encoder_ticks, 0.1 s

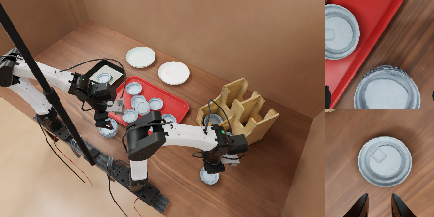R joints -46 95 66 -57 -1 1, 212 -468 101, 6 -4 -100, -74 -68 -1, 23. L joints -56 80 47 -39 0 2, 163 12 96, 18 -27 -95, -83 -55 0, 95. Camera -165 -501 965, 48 33 -81, 57 -82 0
1525,3129,2802,1395,2042,2061,23,1415,2954,2588,1599,2053,2066,95

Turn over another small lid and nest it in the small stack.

1519,3134,2794,1407,2045,2049,16,1478,3159,2857,1446,1992,2060,95
